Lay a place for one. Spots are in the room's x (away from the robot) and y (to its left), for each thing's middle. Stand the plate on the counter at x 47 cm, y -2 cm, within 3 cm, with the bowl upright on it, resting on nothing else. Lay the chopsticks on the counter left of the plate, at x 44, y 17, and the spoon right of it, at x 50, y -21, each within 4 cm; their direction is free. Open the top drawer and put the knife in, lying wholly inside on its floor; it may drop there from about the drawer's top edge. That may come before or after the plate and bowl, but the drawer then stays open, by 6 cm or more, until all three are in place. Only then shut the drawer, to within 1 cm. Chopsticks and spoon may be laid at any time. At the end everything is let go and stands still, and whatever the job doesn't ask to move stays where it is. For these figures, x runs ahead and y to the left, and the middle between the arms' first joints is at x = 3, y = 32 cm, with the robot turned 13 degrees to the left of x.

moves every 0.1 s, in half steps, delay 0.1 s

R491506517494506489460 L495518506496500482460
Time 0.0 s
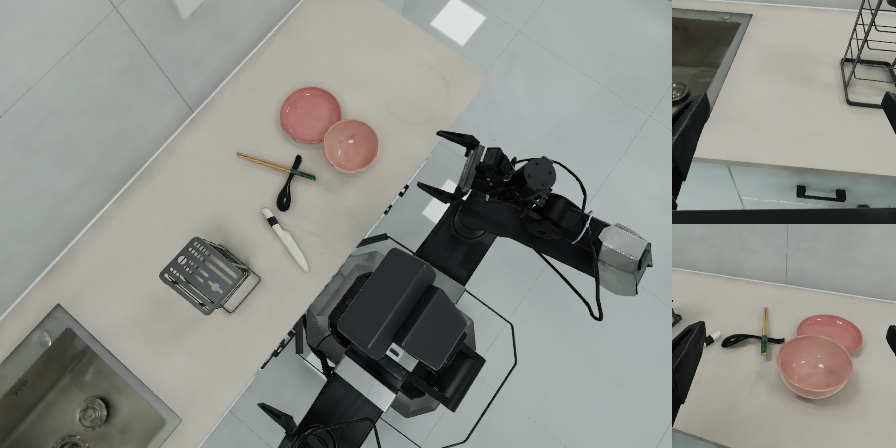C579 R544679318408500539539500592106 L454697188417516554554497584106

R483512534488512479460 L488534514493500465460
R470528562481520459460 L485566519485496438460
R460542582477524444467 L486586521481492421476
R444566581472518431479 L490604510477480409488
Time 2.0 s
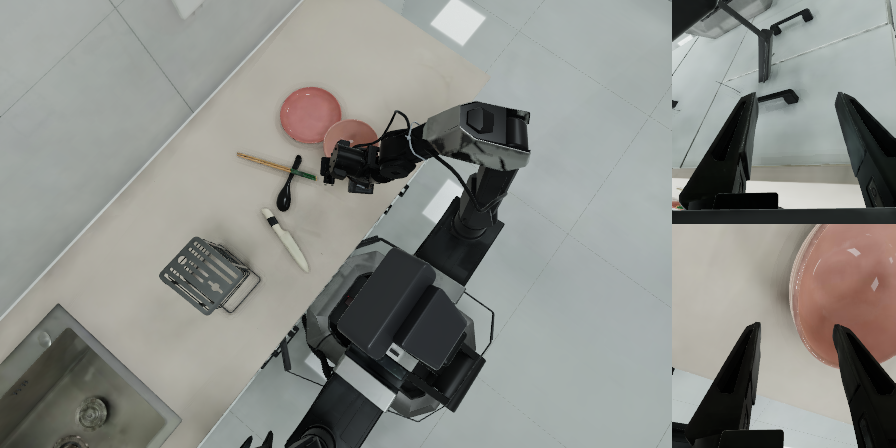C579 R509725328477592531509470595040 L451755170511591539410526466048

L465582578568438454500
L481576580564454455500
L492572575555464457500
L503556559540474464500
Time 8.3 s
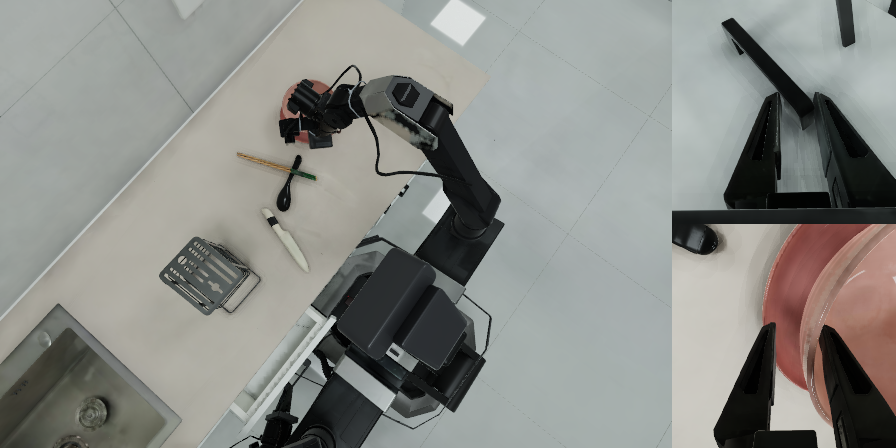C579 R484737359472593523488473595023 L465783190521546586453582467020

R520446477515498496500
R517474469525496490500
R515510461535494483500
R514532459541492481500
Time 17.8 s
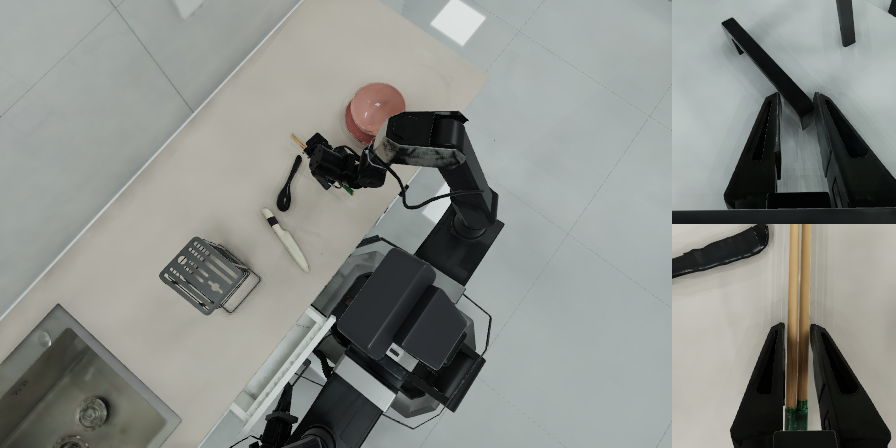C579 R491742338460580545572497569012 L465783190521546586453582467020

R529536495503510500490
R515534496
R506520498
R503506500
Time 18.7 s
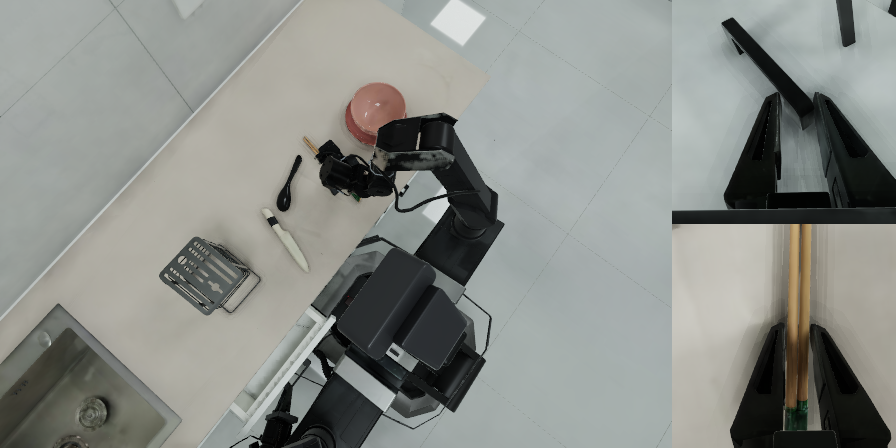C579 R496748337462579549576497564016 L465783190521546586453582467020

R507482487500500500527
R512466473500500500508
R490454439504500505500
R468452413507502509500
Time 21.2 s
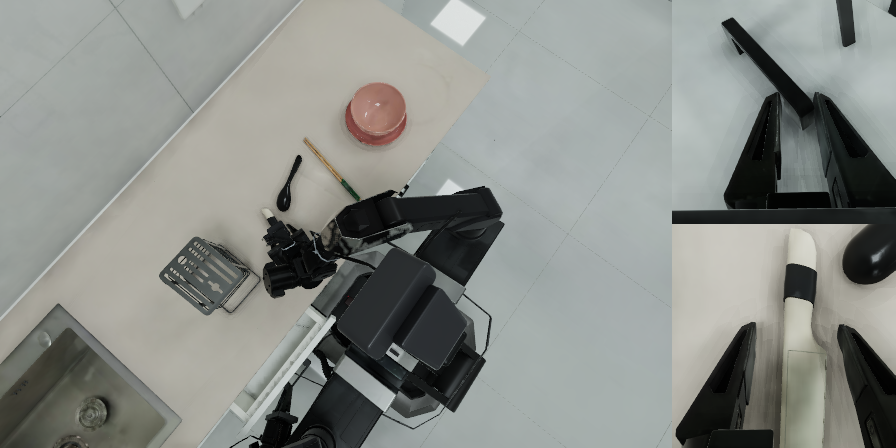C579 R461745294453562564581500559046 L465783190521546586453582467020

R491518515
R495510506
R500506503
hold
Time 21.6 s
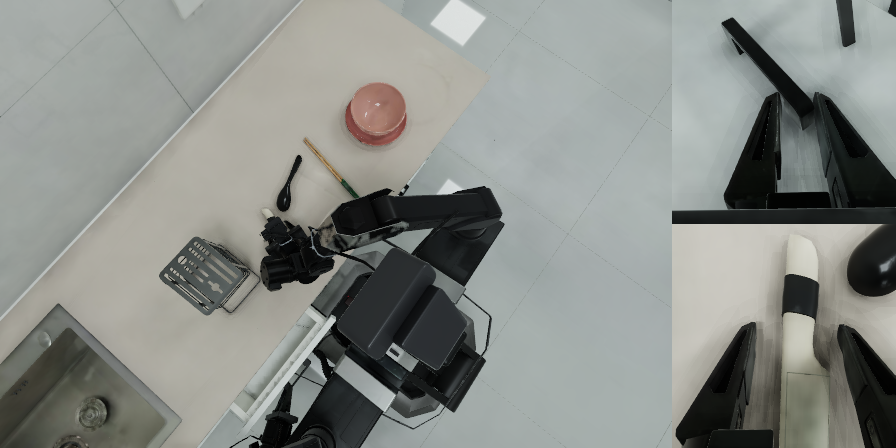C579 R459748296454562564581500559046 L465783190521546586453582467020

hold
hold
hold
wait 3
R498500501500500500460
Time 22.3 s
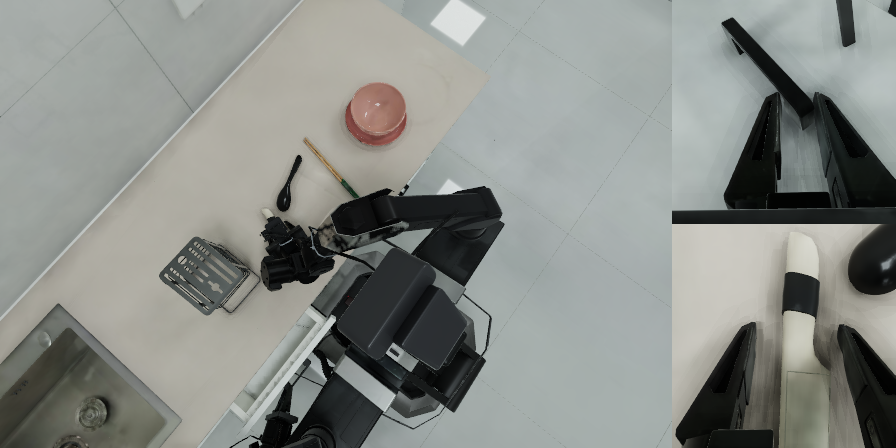C579 R459748296454562563581500559046 L465783190521546586453582467020

R500500500500500500460
R500500500500500500468
R500500500500500500479
R500500500500500500479
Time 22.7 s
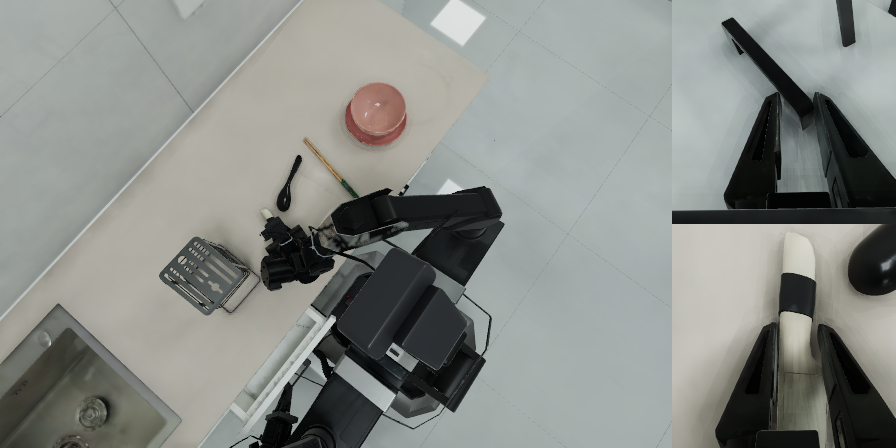C579 R459748296454562563581500559021 L465783190521546586453582467020

R500500500500500500479
R504482495500498500490
R507466489500494500490
R523458462503478500490
R537454433501464502490
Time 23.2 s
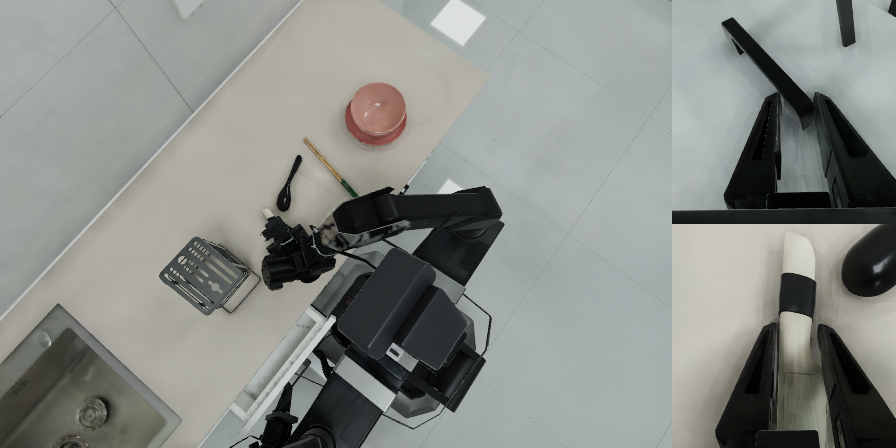C579 R461746296452562562579499561021 L465783190521546586453582467020

R559466400500450500490
R571474389502440499490
R572484378502434499490
R567490374502432499490
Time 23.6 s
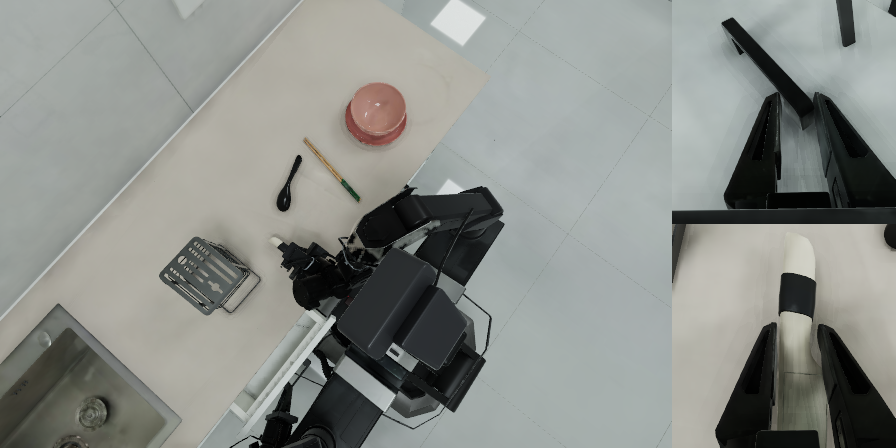C579 R471741276434562542551496586021 L465783190521546586453582467020

R540494372502430499490
R518494370503430498490
R488494370502430499490
R470498371502430499490
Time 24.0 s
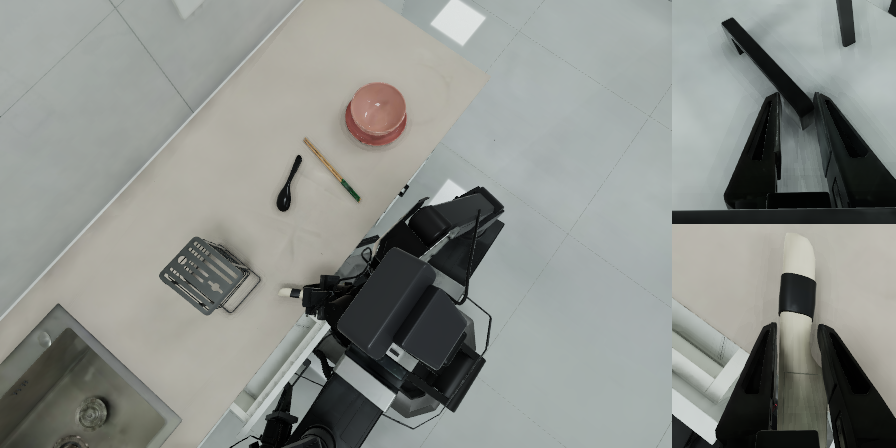C579 R478740250423564505501493600021 L465783190521546586453582467020

R452498373502432499490
R442498373502432499490
R432498380502436499490
R426500393503442498490
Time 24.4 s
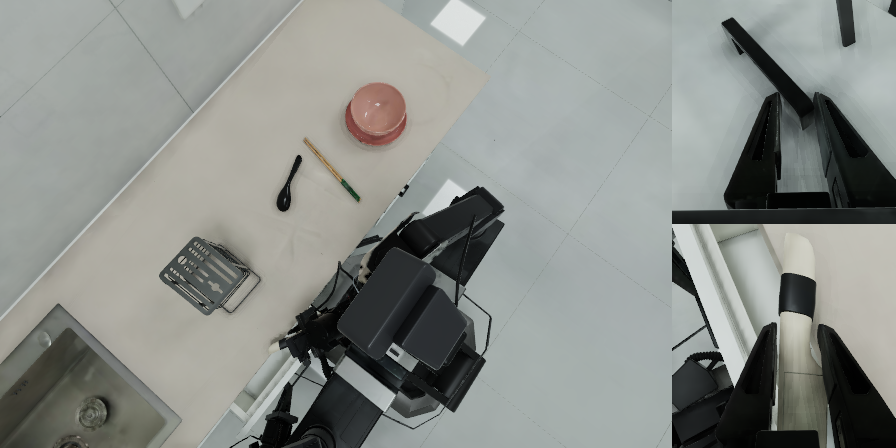C579 R470740223432565467450492586021 L465783190521546586453582467020

R436500418502456499490
R445500436500468500490
R460502455502476499490
R470502465502482499490
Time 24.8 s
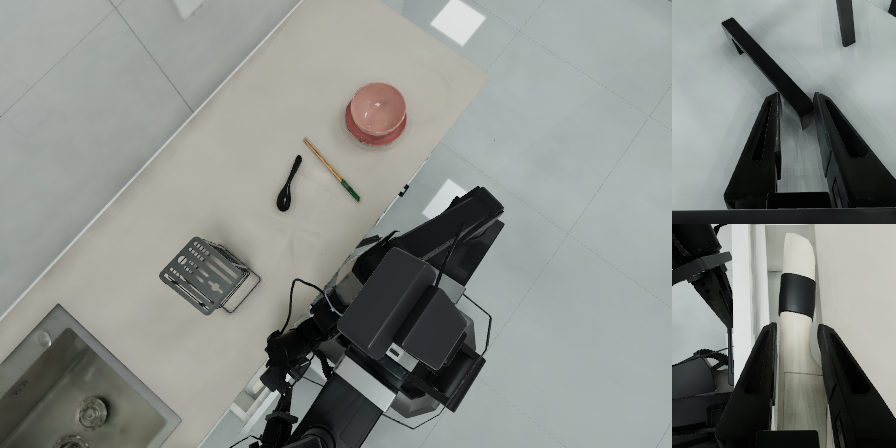C579 R459740207446567449426492567021 L465783190521546586453582467020

R484500482500492500490
R492500493
hold
hold
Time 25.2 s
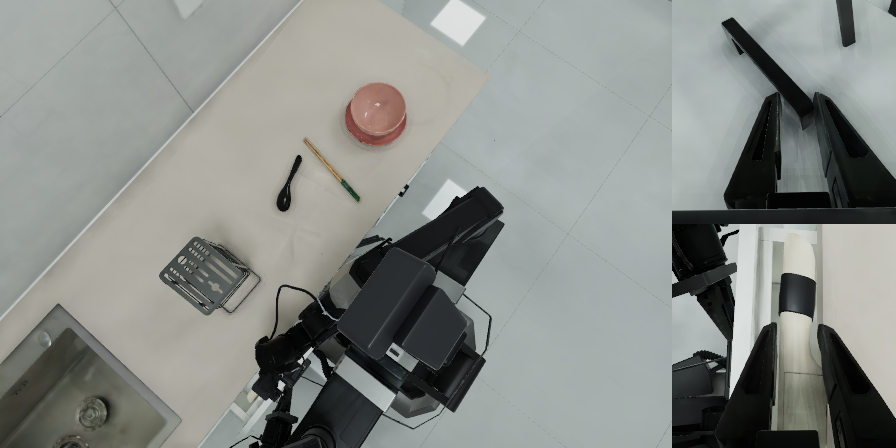C579 R456740204449567446423491563021 L465783190521546586453582467020

hold
R497514502506500508490
R495530504514500517490
R498552504518500519490
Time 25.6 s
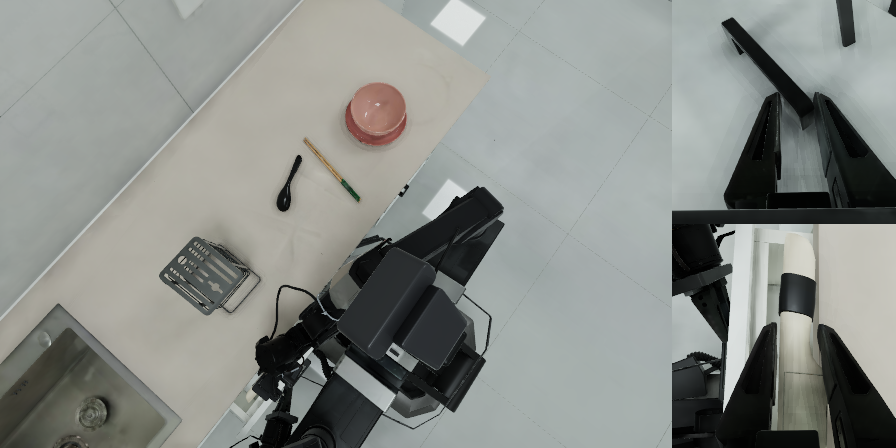C579 R455740205446566447423486562021 L465783190521546586453582467020

R502566503518500516490
R506560498510498510490
R508550497
R502534499
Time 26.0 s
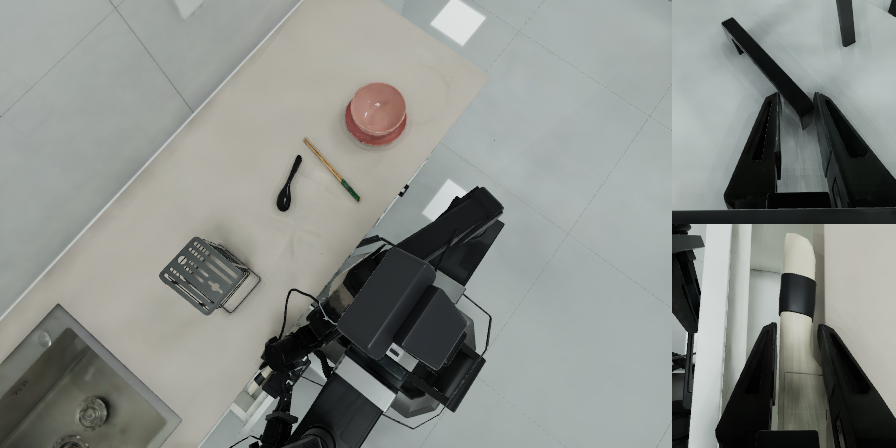C579 R454751206439565453425473560021 L465783190521546586453582467020

R500524500
R499510498
hold
hold
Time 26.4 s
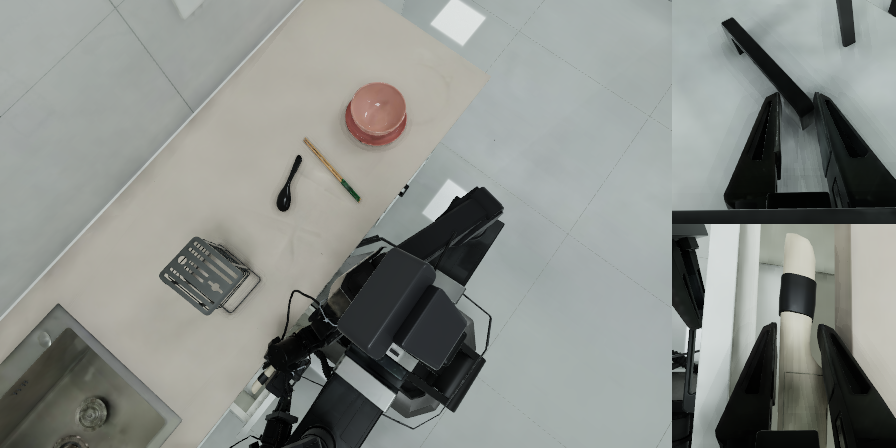C579 R455756205440565453425473560021 L465783190521546586453582467020

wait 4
R500498500500500500514
R500498500500500500510
R500498500500500500507
hold
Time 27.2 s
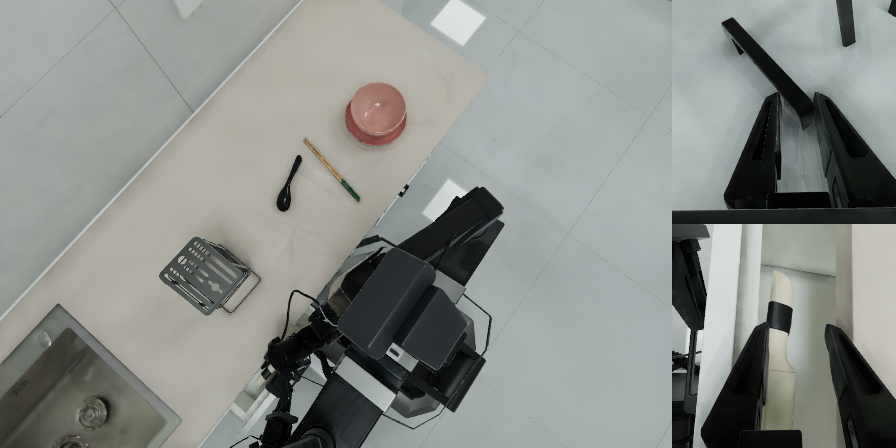C579 R455755205440565453424473560031 L465783190521546586453582467020

hold
hold
hold
hold
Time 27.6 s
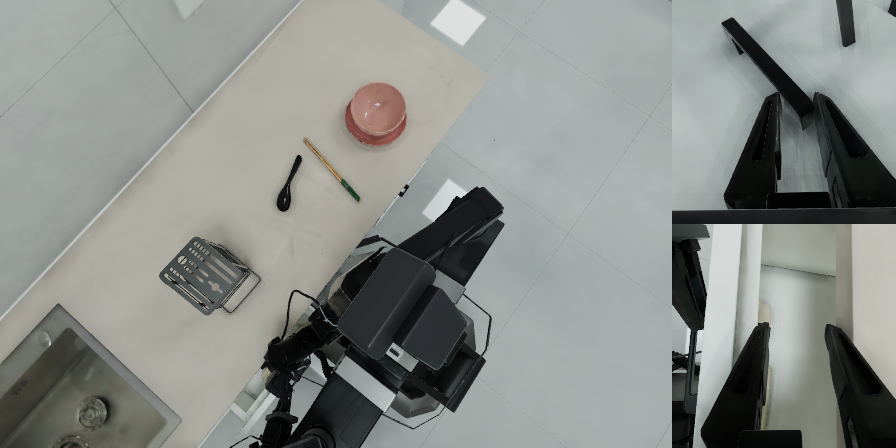C579 R455755205440565453424473560031 L465783190521546586453582467020

hold
hold
hold
hold
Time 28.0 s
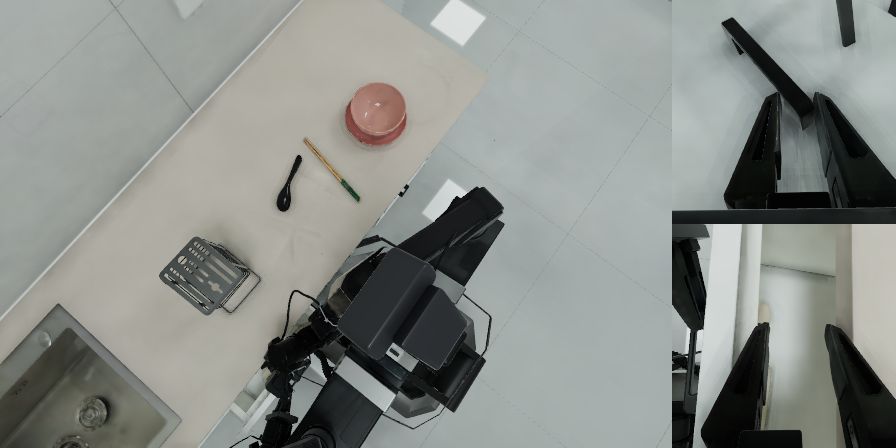C579 R455755205440565453424473560031 L465783190521546586453582467020

R508478504
R515456506
R522428521
R524414534500498500500
R526418576505494496500
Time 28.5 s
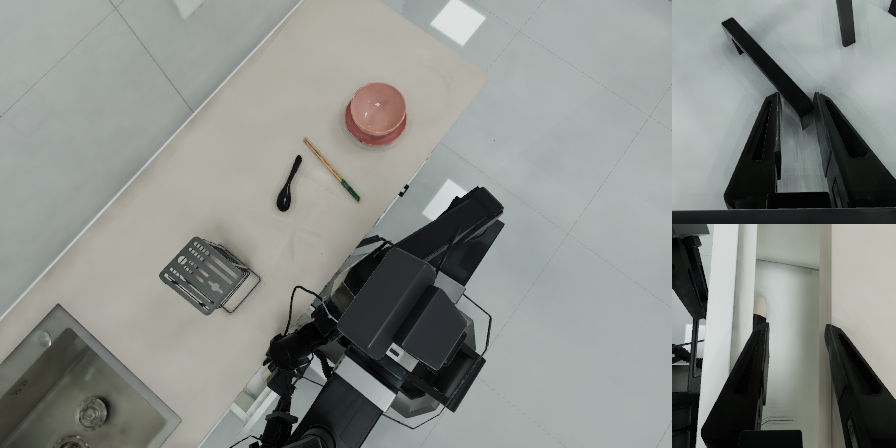C579 R458748209440566454425473560030 L465783190521546586453582467020

R525430610507492492500
R519450642510492490500
R518462650510492490500
R520472649510492490500
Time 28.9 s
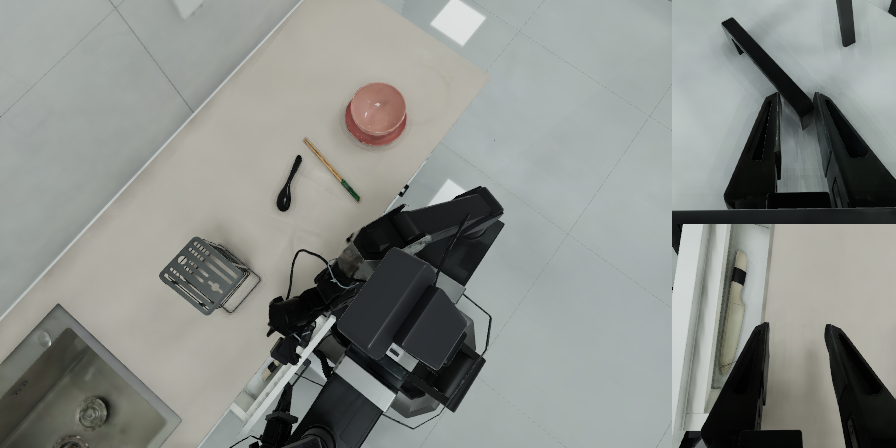C579 R462737230446571455420472553030 L465783190521546586453582467020

R519476648510492490500
R516480647509492488500
R514482649509492488500
R513486650510494490500
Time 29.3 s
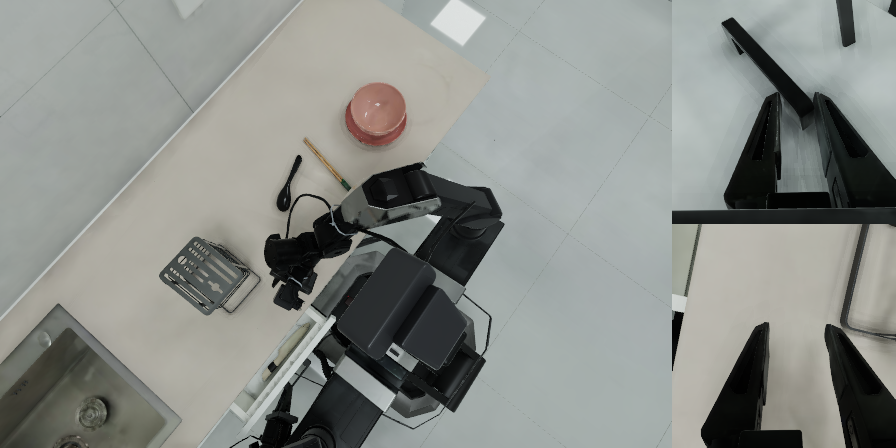C579 R465734259455578457414474544030 L465783190521546586453582467020

R512488648508494491500
R510488647508492491500
R509490648510494490500
R507492646510494490500
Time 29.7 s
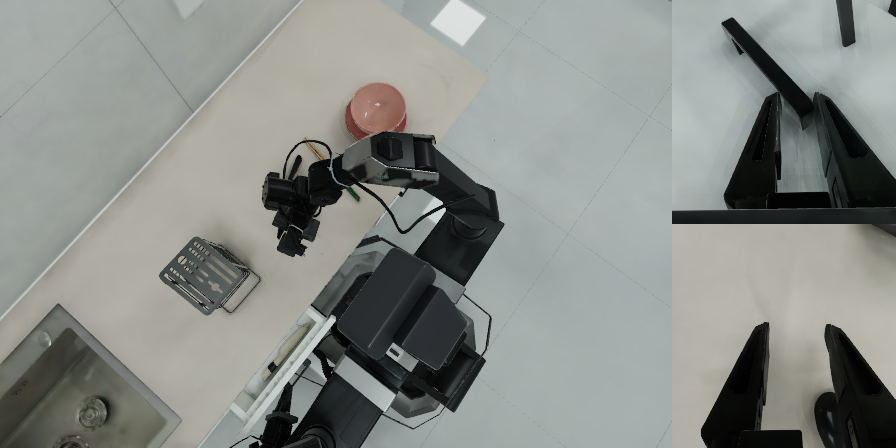C579 R468732289463585461409477536030 L465783190521546586453582467020

R506496645508492491500
R508504633507494489500
R506506622507496489500
R503506599504496492500
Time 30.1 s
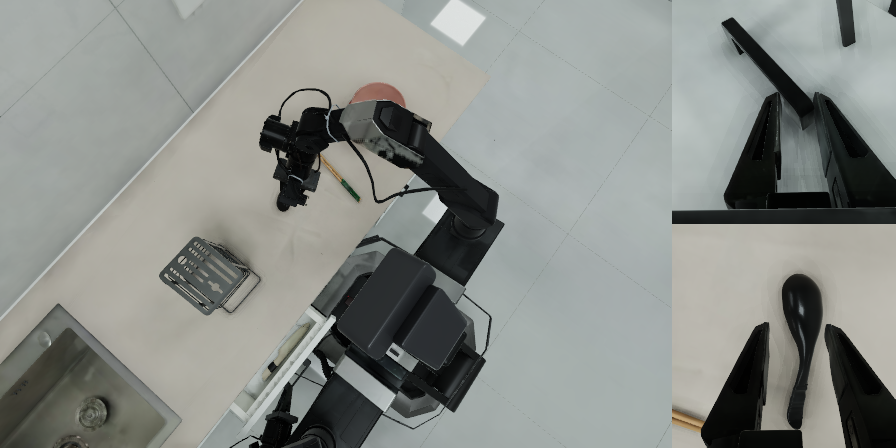C579 R470731318471590466406480528030 L465783190521546586453582467020

R501506583502498493500
R500506543
R497506512
R499504496
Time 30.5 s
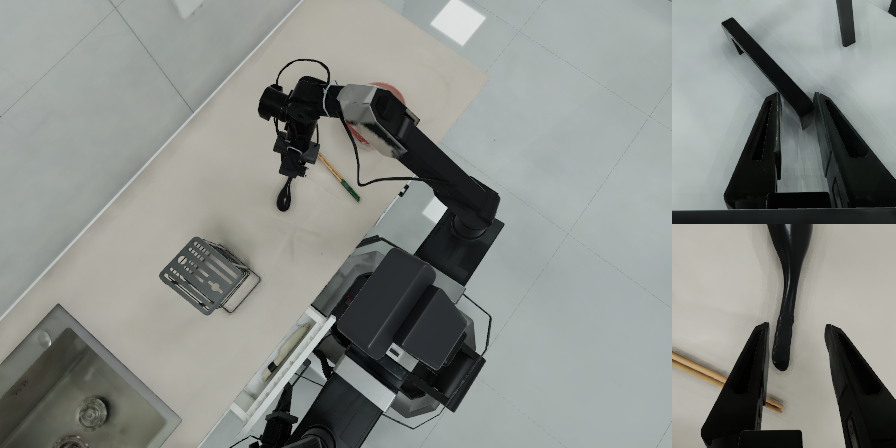C579 R470731332474591469405482527030 L465783190521546586453582467020

R498502491
R501502492
R501502492
R499502493
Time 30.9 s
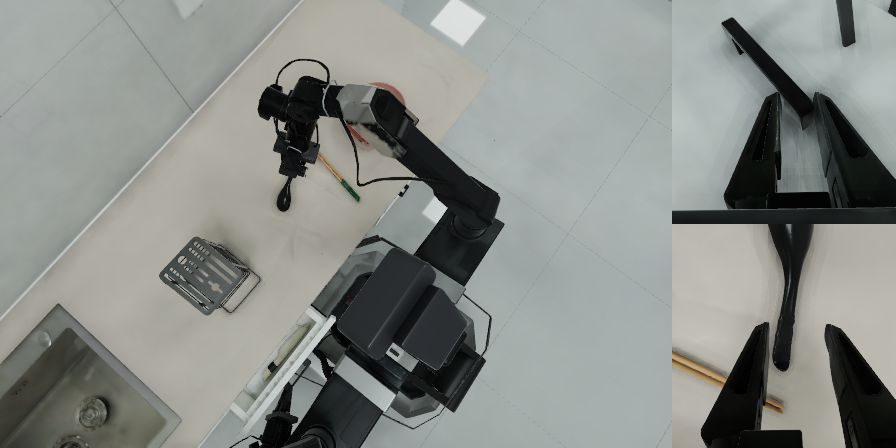C579 R470731332474591469405482527030 L465783190521546586453582467020

R499500496
R500502497
hold
hold
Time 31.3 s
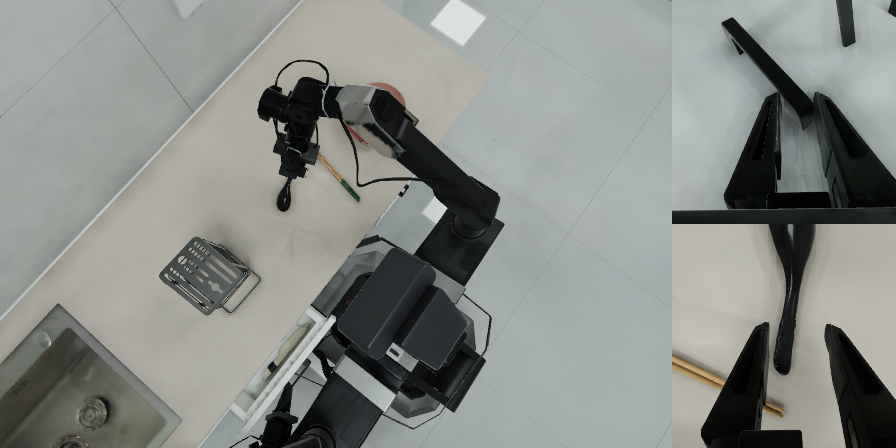C579 R470732331475591468405483526030 L465783190521546586453582467020

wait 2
R496514495
R491530489
R488548481500498500500
R488560479
R490556480
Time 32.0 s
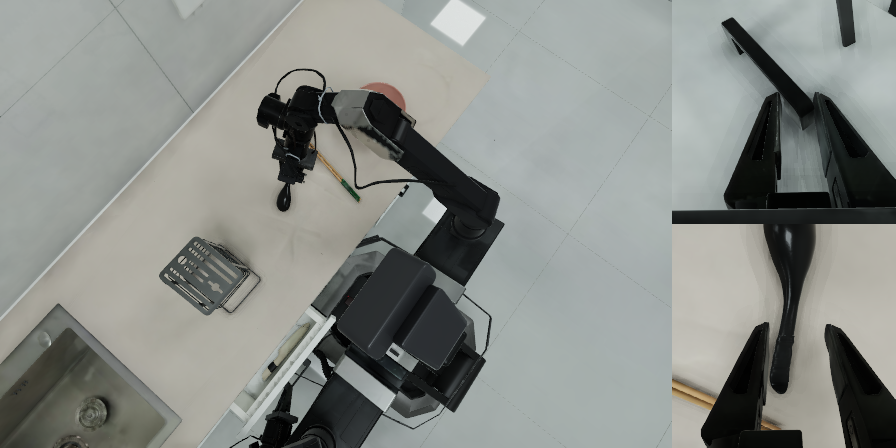C579 R468738329474591468405482526030 L465783190521546586453582467020

R492548483
R491534489
R495526494
R498514497
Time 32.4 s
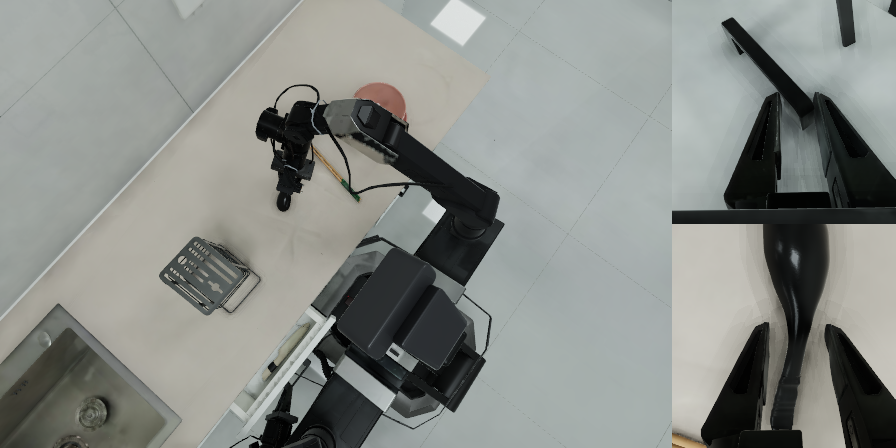C579 R466746326475591467405483525030 L465783190521546586453582467020

R500506500
hold
hold
hold
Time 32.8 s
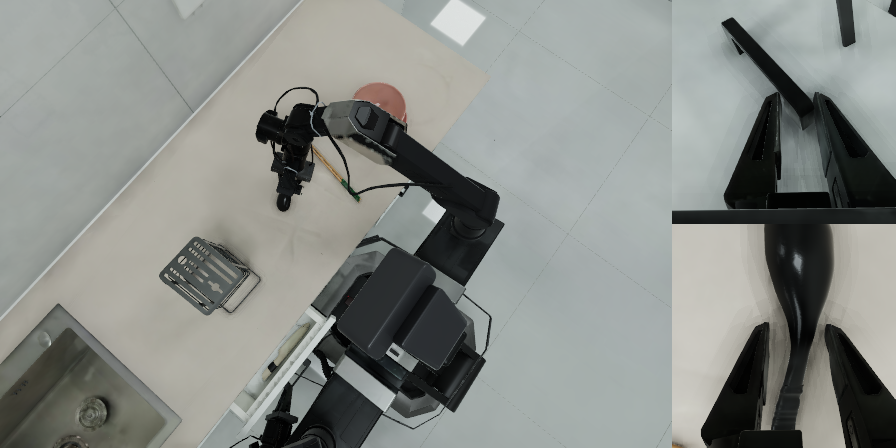C579 R466747325475591467405483525030 L465783190521546586453582467020

hold
hold
hold
R500498500500500500469
R500498500500500500469
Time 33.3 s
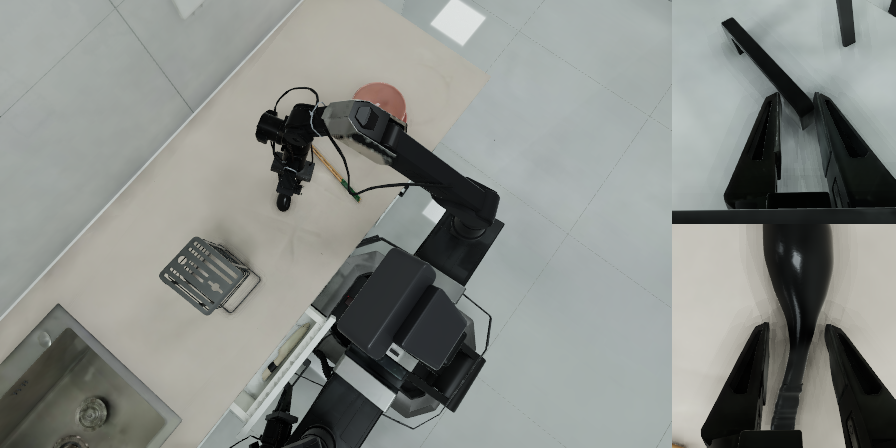C579 R466747326475591467405483525024 L465783190521546586453582467020

R500498500500500500483
R500498500500500500486
R500500500500500500486
R500500500500500500486
R505486506 L491500507
R513472513500502500490 L479500516500496500490
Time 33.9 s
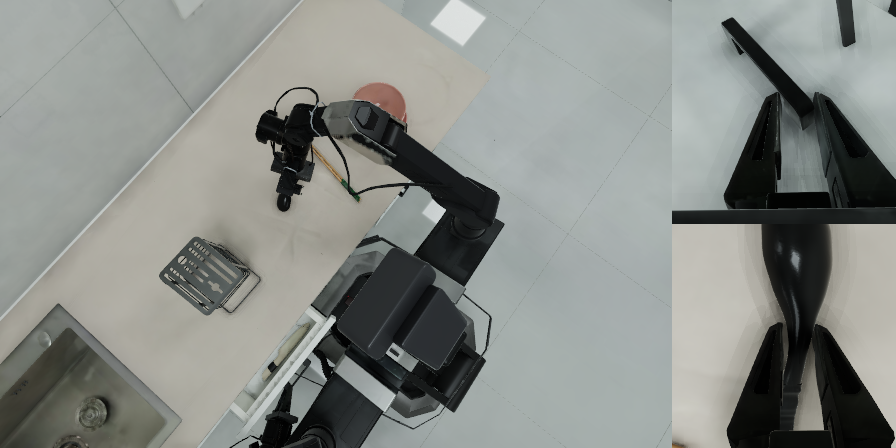C579 R466747326475591467405483525014 L465783190521546586453582467020

R529454531500514500490 L467500529503492500490
R541438546501522502490 L459500535503492500490
R562428566502536503490 L452500540503492500490
R572424576502544503490 L451500541504492502490
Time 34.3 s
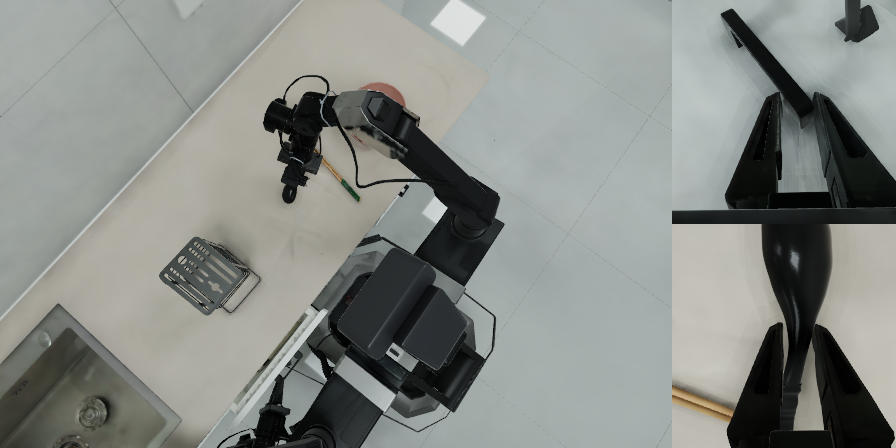C579 R473739331473591470408485535014 L458783196515544588458584465019

R584424582502548503490 L457500536502494503490
R585426586502552503490 L463502531501496504490
R590432587501554502490 L472500522500498503490
R589436588502556503490 L476500518500498503490
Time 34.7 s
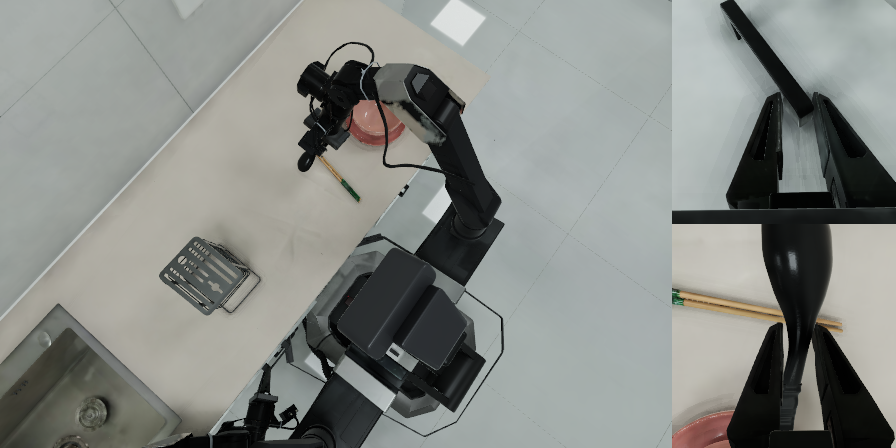C579 R489726347465592481425484565014 L449783203509542590461585464018

R593448590502558503490 L483502514
R594456591502558503490 L484502512500500503490
R598472593501560502490 L495502504
R599482595501562502490 L502502499
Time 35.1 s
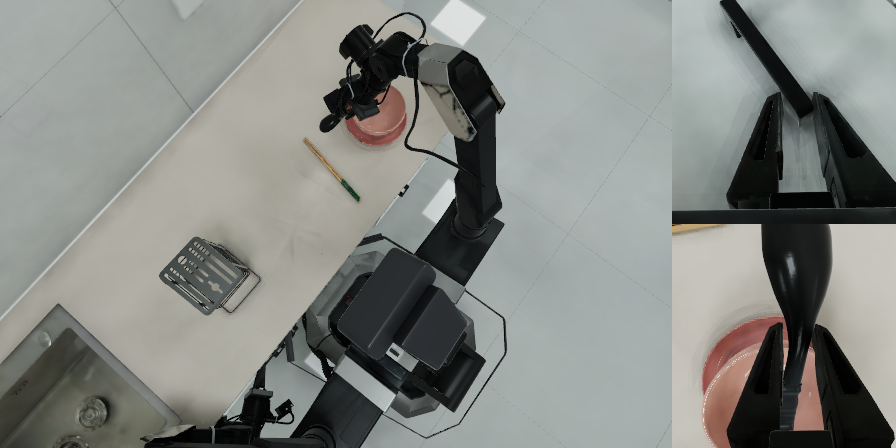C579 R507717365460592498458484589014 L446783205508542591462585464018

R601498594501562502490
R599510595503560500490
R598526591503558500490
R597538589501558502490
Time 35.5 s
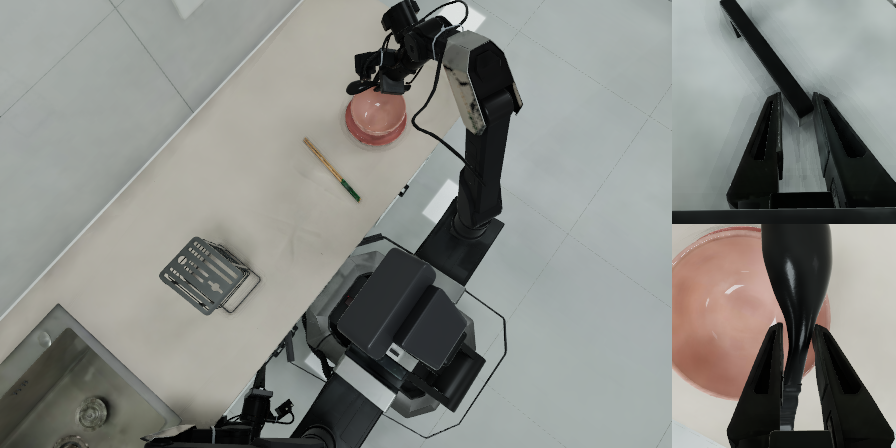C579 R525717383462591516499482598014 L446783205508542591462585464018

R596556585497558500490
R595564583499556498490
R586568575499550498490
R578570568497544500490
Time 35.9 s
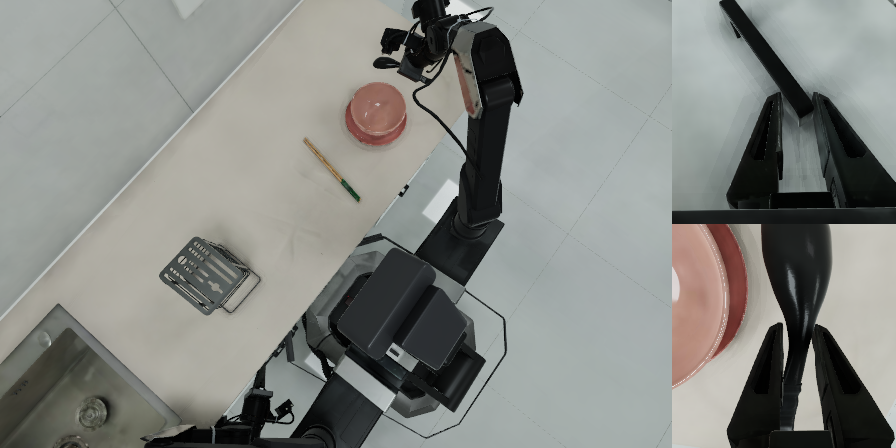C579 R543726400471591530538482591014 L446783205508542591461585464018

R562570553497534500490
R552570543499528498490
R534562527499518498490
R520560512497510500490
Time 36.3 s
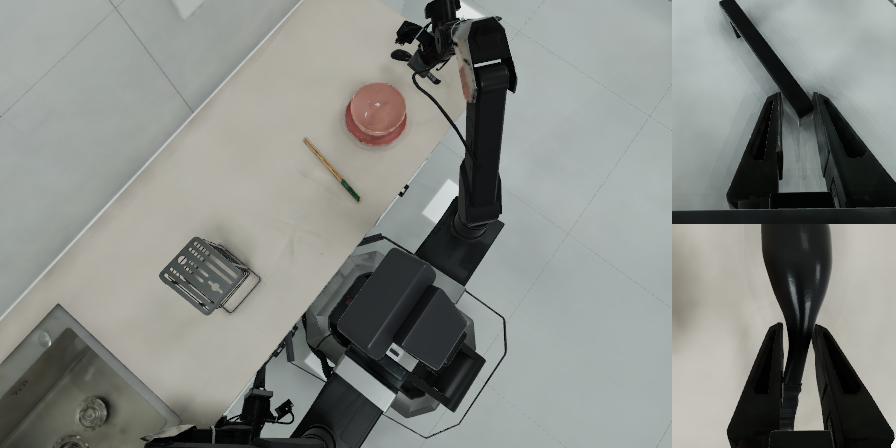C579 R554739411479591536557482580014 L446783205508542591461585464018

R511546504
R506534501
R503518500
R503508500
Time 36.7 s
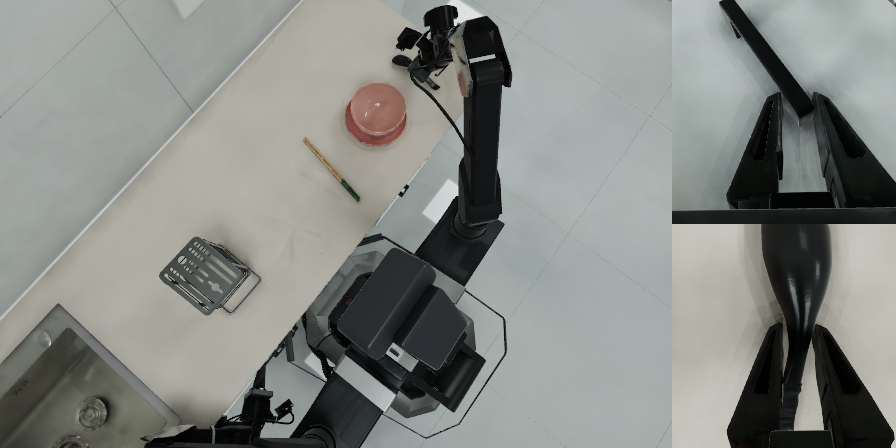C579 R556746412480591536560483578014 L446783205508542591461585464018

R503502500
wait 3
R503502500500500500533 L500502500500500500530
R503502500500500500533 L500502500500500500530
R505486494500500500525 L500498500499498496523
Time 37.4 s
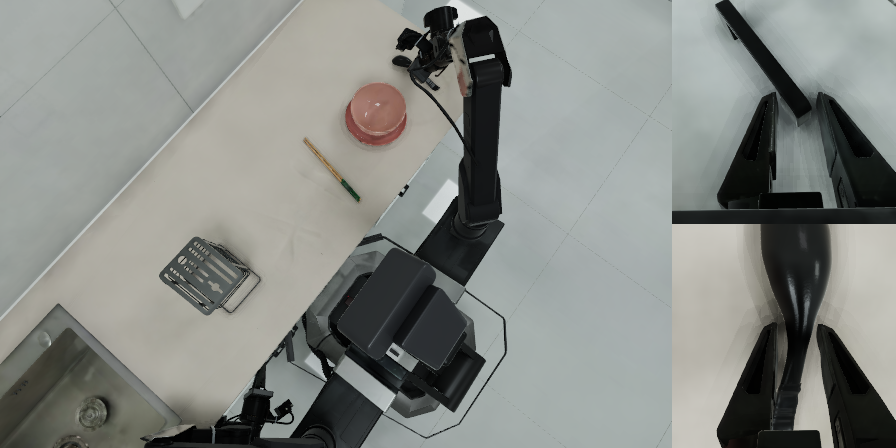C579 R556747412480591536560483578030 L446783205508542590458584464033

R507468487500500500506 L502496499501498494505
R511438479 L501494492
R513414475 L498490484
R513408475 L492486471
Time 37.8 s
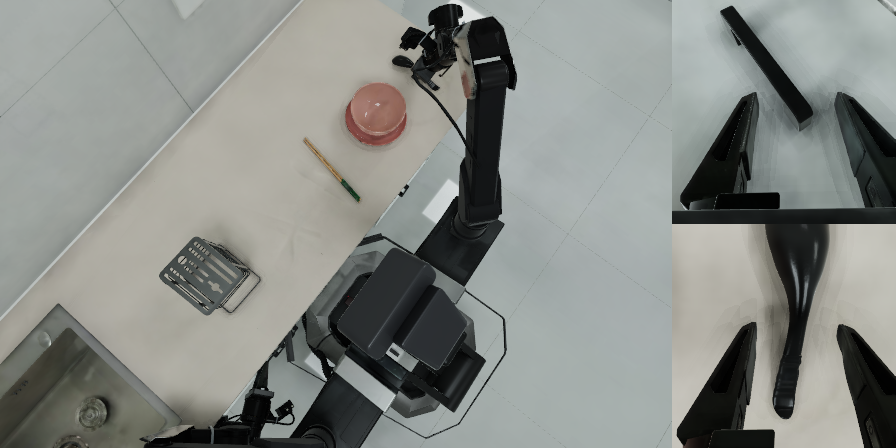C579 R558741409481592534560483578045 L447783205509542590460584464047

R513412477 L492482463
R508430484 L487480457
R506444488 L487478454
R502470493 L488482459
